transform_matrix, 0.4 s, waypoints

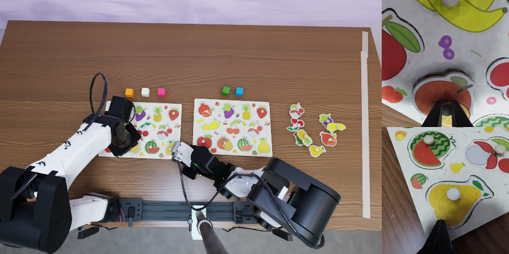R 184 39 18, 36 70 -61, 90 -44 2, 0. L 221 209 28, 3 -1 -100, 64 -77 2, 11. Camera 60 0 795, 29 -1 -96, 1 -100 1
right matrix: 0.262 0.896 0.359 0.184 0.556 -0.444 0.703 0.039 0.789 0.015 -0.614 0.018; gripper: 0.000
left matrix: 0.770 0.638 0.029 0.221 0.638 -0.770 -0.008 0.209 0.017 0.025 -1.000 0.028; gripper: 0.011

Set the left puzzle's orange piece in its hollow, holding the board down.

right matrix: 0.294 0.897 0.330 0.176 0.604 -0.442 0.663 0.029 0.741 0.004 -0.672 0.003
left matrix: 0.771 0.637 0.012 0.220 0.637 -0.771 -0.006 0.209 0.006 0.013 -1.000 0.025; gripper: 0.005
